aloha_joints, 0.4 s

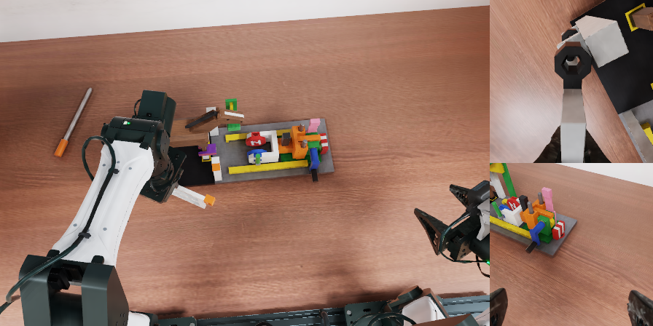R joints -66 61 44 -78 -64 -96, 192 -302 219, 79 42 -45, 46 -89 0, 78. L joints -12 94 71 -66 0 -73, 290 189 128, 1 -1 -100, 88 -47 2, 7. Camera 49 61 910, 33 -4 -94, -8 -100 1
[-0.209, 1.648, 1.247, -1.146, 0.000, -1.282, 0.07, -1.150, 1.070, 0.762, -1.369, -1.115, -1.679, 0.81]

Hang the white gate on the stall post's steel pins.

[-0.208, 1.664, 1.217, -1.122, 0.010, -1.280, 0.00, -1.150, 1.070, 0.762, -1.369, -1.115, -1.679, 0.82]
